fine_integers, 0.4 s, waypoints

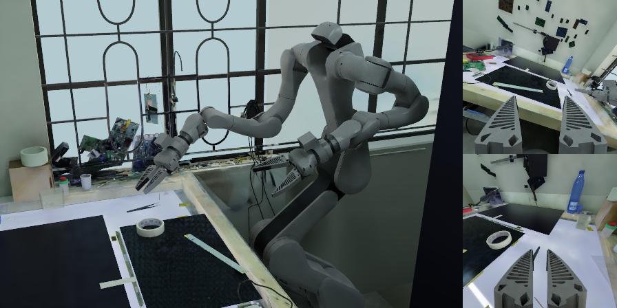R 697 -60 67, 74 42 -52, 48 -88 -3, 35. L 353 257 173, 92 -1 -38, 12 -94 32, 119. Camera 955 1633 814, -31 -89 -34, -94 33 0
69691,-6042,6694,-24541,-6129,-13660,3490,35256,25747,17320,24237,4173,16181,11871

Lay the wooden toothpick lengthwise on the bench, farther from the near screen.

62518,-9827,4709,-23352,-9779,-11750,3618,35257,25747,17320,24237,4173,16181,11861
